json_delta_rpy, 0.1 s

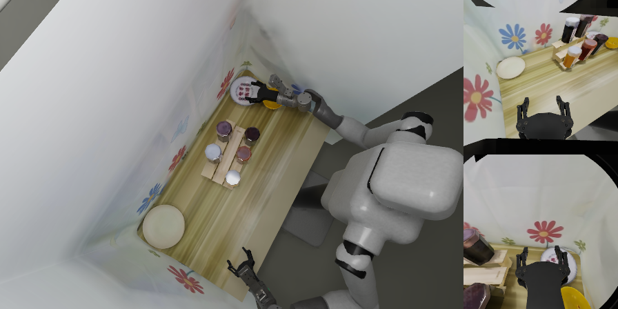R 567 -230 219, 95 13 -29, 14 -99 1, 72. L 262 435 218, 76 -29 -58, -37 -93 -2, 72. Camera 386 260 1259, 10 -17 -98, -87 -50 0

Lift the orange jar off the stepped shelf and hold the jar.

{"left": {"position": {"x": 5.4, "y": -3.9, "z": -1.9}, "rotation": {"roll": -0.3, "pitch": -0.2, "yaw": 0.5}}}
